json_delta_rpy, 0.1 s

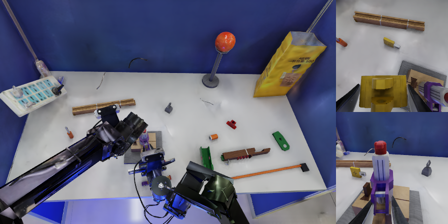R 343 2 72, 96 26 -6, 26 -97 -1, 20. L 360 113 156, 60 21 -78, 35 -94 2, 60. Camera -2 9 853, 54 -10 -84, -6 -99 8

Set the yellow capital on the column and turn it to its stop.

{"right": {"position": {"x": 0.2, "y": -0.5, "z": -0.2}, "grip": 0.11}, "left": {"position": {"x": 3.2, "y": -18.0, "z": 9.2}, "rotation": {"roll": 0.2, "pitch": 0.1, "yaw": -1.2}, "grip": 0.57}}
